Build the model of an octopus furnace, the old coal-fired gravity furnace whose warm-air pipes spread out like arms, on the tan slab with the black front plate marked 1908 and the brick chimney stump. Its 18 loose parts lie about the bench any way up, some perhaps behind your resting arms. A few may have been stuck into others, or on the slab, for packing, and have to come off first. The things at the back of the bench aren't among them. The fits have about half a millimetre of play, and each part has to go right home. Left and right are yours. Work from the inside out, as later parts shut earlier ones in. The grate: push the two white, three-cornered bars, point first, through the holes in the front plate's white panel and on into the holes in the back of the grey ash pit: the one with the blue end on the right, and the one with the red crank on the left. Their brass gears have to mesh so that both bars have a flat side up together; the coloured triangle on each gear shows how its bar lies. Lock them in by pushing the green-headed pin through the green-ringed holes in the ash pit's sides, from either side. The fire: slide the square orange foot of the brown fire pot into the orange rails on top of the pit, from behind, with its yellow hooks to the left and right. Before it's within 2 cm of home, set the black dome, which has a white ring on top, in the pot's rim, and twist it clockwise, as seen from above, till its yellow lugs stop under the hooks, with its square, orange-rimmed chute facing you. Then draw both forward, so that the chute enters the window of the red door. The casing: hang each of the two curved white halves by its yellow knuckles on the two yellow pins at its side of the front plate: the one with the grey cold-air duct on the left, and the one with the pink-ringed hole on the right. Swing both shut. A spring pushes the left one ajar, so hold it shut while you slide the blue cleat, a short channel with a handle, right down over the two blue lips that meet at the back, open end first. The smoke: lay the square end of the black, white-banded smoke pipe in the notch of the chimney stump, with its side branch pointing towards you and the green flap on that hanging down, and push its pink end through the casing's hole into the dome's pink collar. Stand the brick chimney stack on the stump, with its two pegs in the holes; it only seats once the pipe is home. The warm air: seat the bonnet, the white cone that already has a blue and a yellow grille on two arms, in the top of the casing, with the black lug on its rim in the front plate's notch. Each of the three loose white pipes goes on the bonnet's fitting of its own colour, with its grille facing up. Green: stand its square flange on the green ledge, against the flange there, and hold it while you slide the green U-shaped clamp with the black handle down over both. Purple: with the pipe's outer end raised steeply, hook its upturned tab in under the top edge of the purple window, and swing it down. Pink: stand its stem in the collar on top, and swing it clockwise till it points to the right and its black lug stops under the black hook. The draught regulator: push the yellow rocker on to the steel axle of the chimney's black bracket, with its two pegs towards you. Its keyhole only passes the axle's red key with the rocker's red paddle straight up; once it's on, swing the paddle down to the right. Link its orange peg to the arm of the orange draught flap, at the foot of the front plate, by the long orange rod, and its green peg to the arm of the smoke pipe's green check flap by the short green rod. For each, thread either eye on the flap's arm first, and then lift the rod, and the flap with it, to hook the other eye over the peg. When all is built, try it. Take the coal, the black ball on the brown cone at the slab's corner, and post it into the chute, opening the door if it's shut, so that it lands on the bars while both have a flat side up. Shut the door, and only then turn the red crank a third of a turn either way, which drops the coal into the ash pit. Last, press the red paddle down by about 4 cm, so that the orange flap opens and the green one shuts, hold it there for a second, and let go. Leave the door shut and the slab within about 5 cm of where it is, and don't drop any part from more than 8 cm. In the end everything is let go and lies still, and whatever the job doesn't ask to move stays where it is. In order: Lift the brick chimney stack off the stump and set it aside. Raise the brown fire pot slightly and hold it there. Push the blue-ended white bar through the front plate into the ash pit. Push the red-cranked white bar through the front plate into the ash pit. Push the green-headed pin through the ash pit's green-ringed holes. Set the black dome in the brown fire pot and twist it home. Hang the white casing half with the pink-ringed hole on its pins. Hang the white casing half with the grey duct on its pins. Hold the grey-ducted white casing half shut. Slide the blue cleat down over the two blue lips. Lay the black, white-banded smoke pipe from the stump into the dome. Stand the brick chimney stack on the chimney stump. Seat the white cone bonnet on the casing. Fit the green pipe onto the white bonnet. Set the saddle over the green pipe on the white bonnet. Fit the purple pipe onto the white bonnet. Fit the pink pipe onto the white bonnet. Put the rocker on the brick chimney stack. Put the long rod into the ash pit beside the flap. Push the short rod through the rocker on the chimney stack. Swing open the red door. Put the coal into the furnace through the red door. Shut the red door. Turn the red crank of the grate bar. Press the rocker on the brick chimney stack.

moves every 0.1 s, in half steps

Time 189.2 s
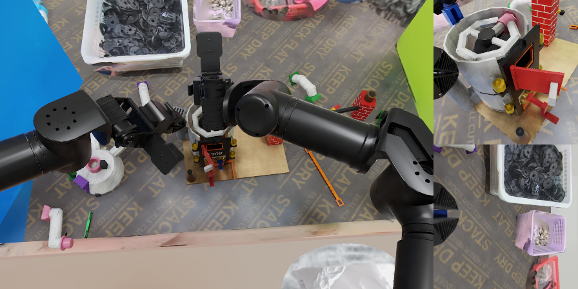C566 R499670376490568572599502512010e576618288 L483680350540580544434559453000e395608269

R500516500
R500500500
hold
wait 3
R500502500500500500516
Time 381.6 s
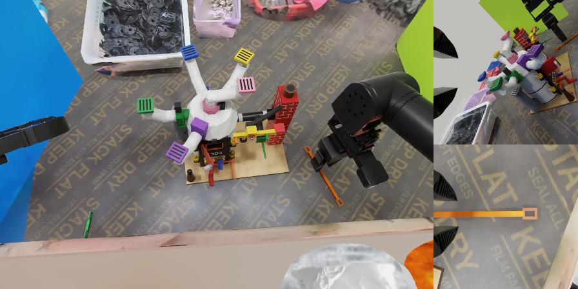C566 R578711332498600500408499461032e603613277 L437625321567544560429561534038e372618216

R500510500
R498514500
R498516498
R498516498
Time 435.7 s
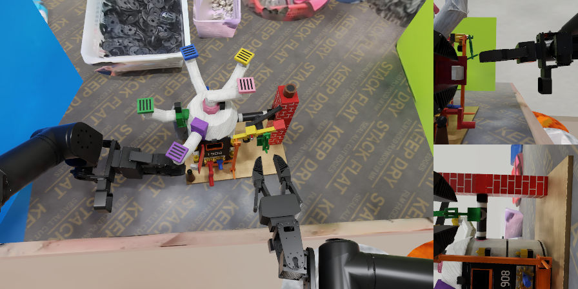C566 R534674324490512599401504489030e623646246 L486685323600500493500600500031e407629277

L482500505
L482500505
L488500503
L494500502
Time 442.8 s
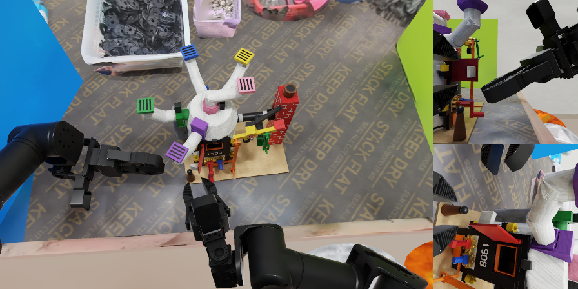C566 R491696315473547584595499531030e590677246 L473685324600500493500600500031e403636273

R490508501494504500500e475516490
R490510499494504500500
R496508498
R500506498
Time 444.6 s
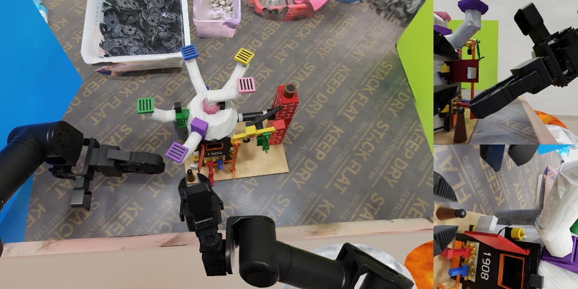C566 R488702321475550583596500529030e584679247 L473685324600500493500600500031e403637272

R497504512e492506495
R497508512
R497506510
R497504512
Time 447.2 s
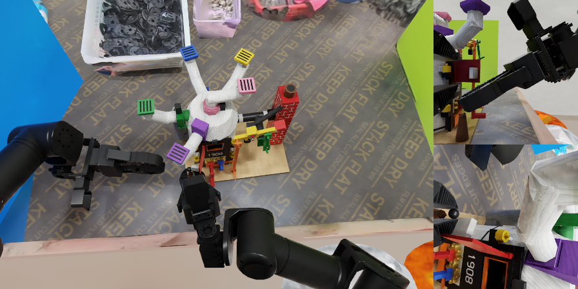C566 R487699324475550583596500529012e582679248 L473685324600500493500600500031e403637272

hold
hold
R493512488494498506490
R487524477489496513490
R479542459483494521490
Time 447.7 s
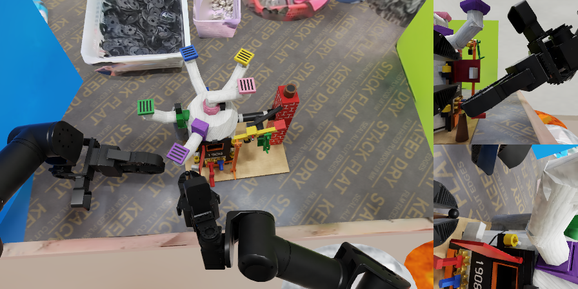C566 R485702321470552580595507531012e583680246 L473685324600500493500600500031e403637272

R475550451482492525490
R484538465487496517490
R513494477504502504490
R533456482518506499490
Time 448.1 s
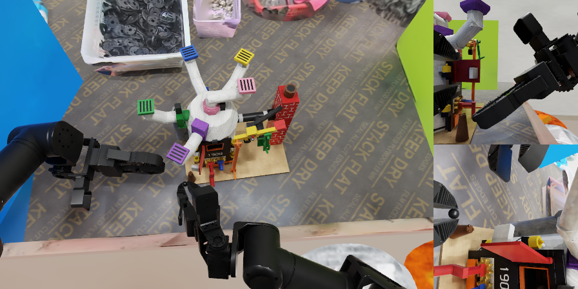C566 R484706316464552577593517532012e586682241 L473685324600500493500600500031e403637272

R541436479523506489490
R541430481525504480490e520496493
R537422486529496478490e524488500
R541422487527492478490
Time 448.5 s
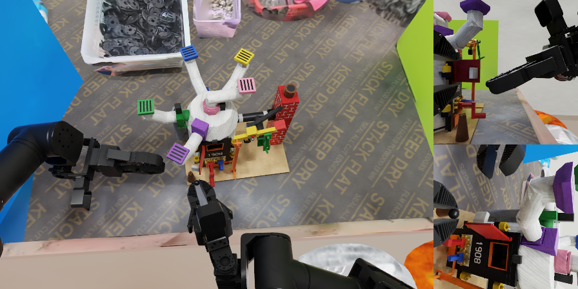C566 R493692313471541586595500532012e591680239 L473685324600500493500600500031e403637272

R548426497527496484490
R551426507530502494490
R538466532522512505490
R519498551513516513490e489516477
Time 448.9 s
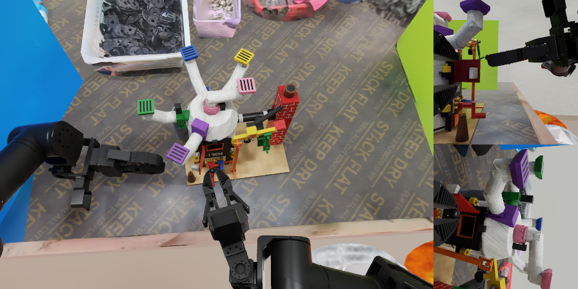C566 R502678316475524594595489528012e599675240 L473685324600500493500600500031e403637272

R511520545507514512490e477522477
R508520540503512510490
R502518536501510508490
R500514534500508506490
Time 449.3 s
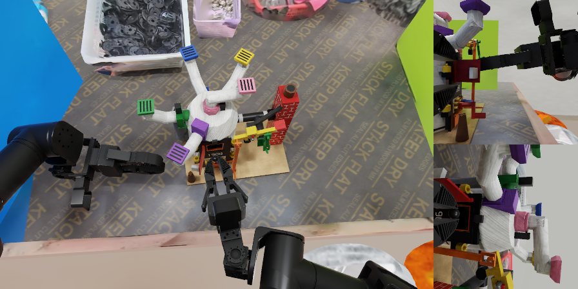C566 R504681325482519596598496519012e594679238 L473685324600500493500600500031e403637272

R500512526500506504490
R501508522502506504490
R501506518
R501508514500504502490
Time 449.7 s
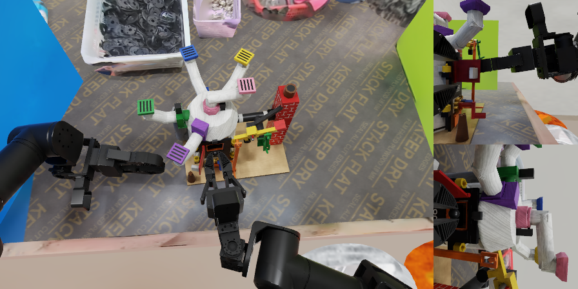C566 R504683329485518597599498516012e592680238 L473685324600500493500600500031e403637272

R499504512
R499504512500504502490
R501504514
R501504512500502504490
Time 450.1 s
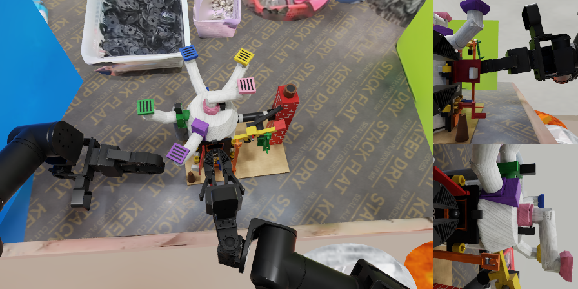C566 R504684331487518597599499514012e590681238 L473685324600500493500600500031e403637272

R501500508
hold
hold
hold
R498502504
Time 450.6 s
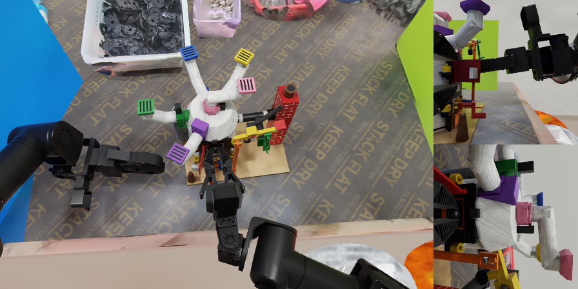C566 R504684333487518598599500513012e590681239 L473685324600500493500600500031e403637272

R499502508
R499500510
R499498512
R499498512
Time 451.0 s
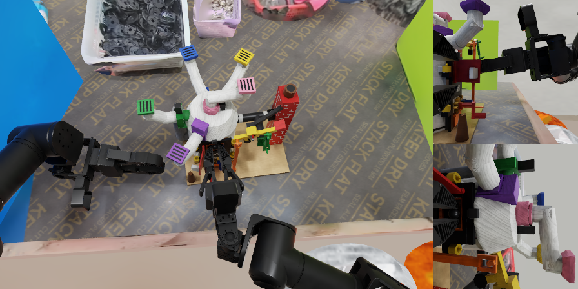C566 R504684334487518597599500513012e589681239 L473685324600500493500600500031e403637272

R499498510
R498498506
hold
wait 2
R500500500500500500514
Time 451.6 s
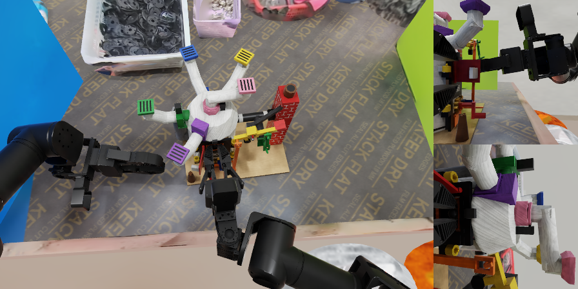C566 R503684335487518598599500513013e589681240 L473685324600500493500600500031e403637272

R500500500500500498505
hold
hold
hold
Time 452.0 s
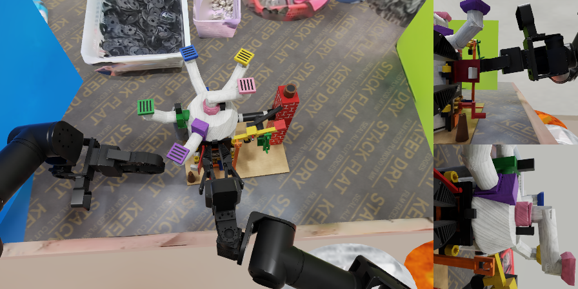C566 R503684335487518597599500513017e589681240 L473685324600500493500600500031e403637272

hold
hold
hold
hold
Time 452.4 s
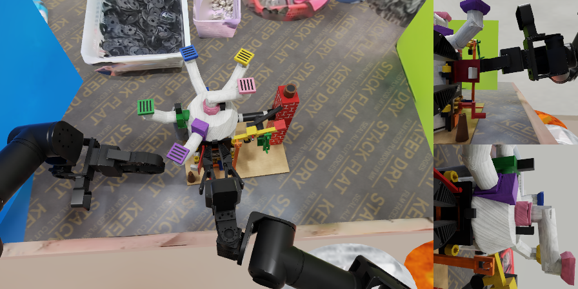C566 R504684335487518598599500513017e589681240 L473685324600500493500600500031e403637272

hold
R501498488
R503496478
R503500482
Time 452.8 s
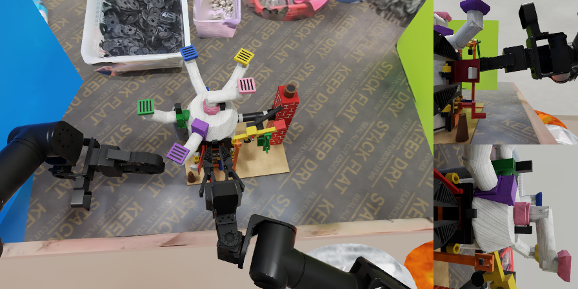C566 R504683333487518598599500513017e590681239 L473685324600500493500600500031e403637272

R503500482
R503502480
R501502480
R501502484
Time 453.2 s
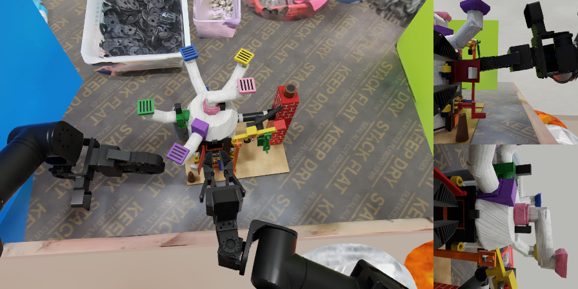C566 R504682330487518598599500513017e591681238 L473685324600500493500600500031e403637272

R503502486
R503504486
R503504486
R503502486
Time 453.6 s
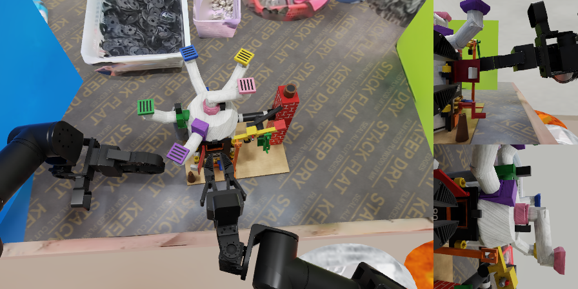C566 R504682328487518598599500513017e591681237 L473685324600500493500600500031e403637272

R501504490
R500504496
R500504498
R502504498
R502504498
R500504498
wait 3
R502478502 L508500499494494498500
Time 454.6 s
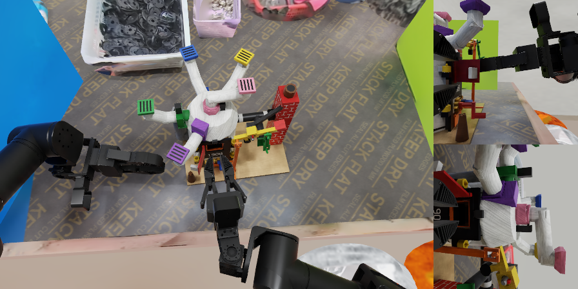C566 R505682326487519597599499514017e592681237 L473685324600500494500600499031e403637272

R504454502502498500500 L514500499488488497500
R504424506504496500500 L520500495484486495468
R506418506504496500500 L524500495482484493468
R506414506506496500500 L524500495482484493477
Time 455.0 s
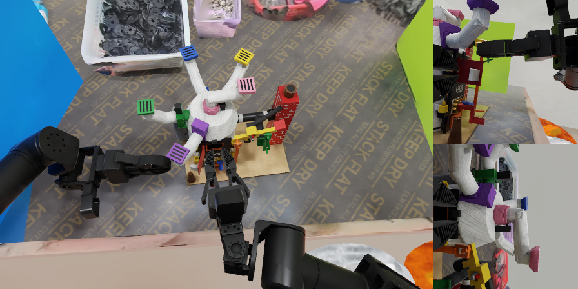C566 R505670326484518597599499516017e593679241 L477685324600497506504599488003e399639267

R510420507506494498500e501492516 L522500495484484493495
R515418509506492498500e505492514 L522500497484484493500
R516420507504492500500 L524500495482484493500
R527424510506488498482 L524502493482484495500
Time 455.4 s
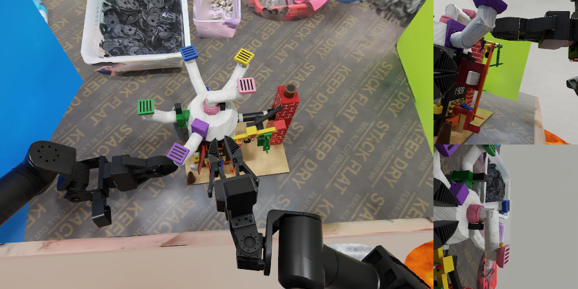C566 R507656327478517596597496523014e595676244 L481684325598494519510597477000e394641262

R539426516510484495482 L523504491482484495500
R545428517510484495489 L524502493484484493500
R545432515510484493500 L515502491490492495500
R549432517510482493500 L507502492
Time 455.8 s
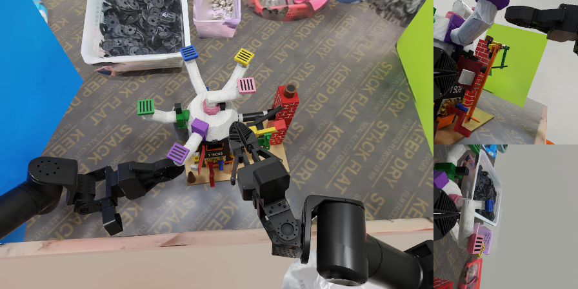C566 R514646329468514594594492534000e606667246 L485685324596493528516594470000e391642257

R549436517510482493500
R555438519511480491500e572436467
R557444516511476491500e571432453
R553456517510482493500
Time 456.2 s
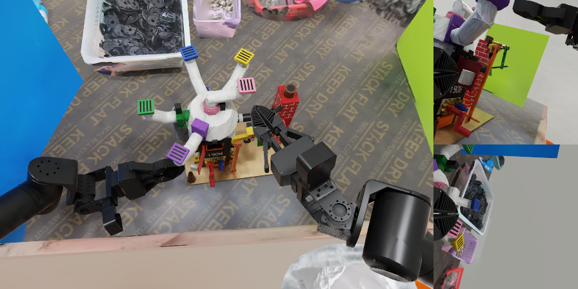C566 R524633332451510587585484550000e622652239 L485685324596493528516594469000e391642257

R559468520507482492500
R563472520509474489500
R553482519507486492500
R533526514504494496500
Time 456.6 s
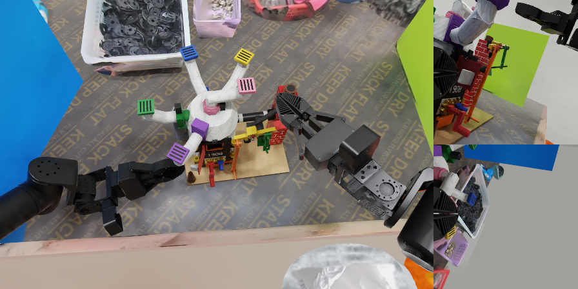C566 R534629335440508580577476560000e631640230 L485685323596493528516594469000e391642257

R516554505502490498500
R520570507500490496500
R514542505
R508536503e495516488
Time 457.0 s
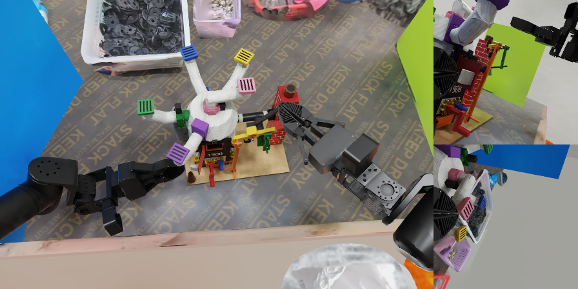C566 R536639336436509577573474563000e632641225 L485685323596493528516594469000e391642257

R502532500500498498500
R502534500
R502528502500498500500
R502524500
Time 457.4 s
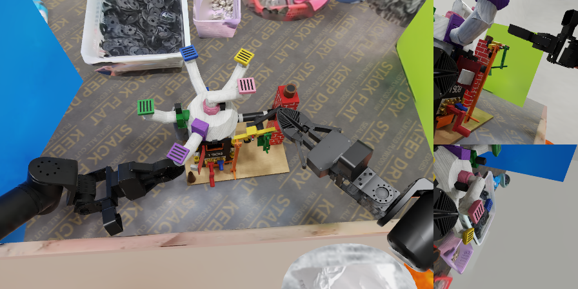C566 R537645336435509576572473564000e631644224 L485685323596493528516594469000e391642257

R502518500
R500514500500498500500
R500514500
R502514502
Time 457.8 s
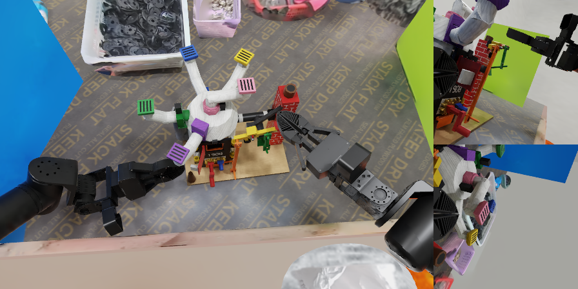C566 R537647336435509575571473565000e631645223 L485685323596493528516594469000e391642257

R500514500
R500512500
R500506500
hold
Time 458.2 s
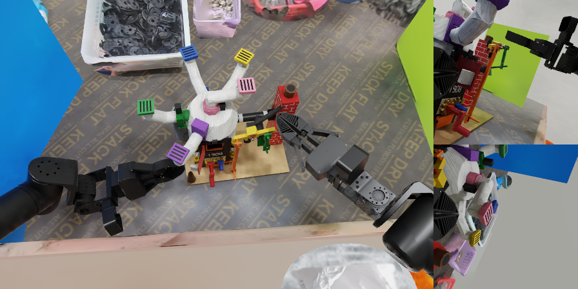C566 R537649337435509575571473565000e630645223 L485685323596493528516594469000e391642257

hold
hold
L510500497
L522500495
L535500488
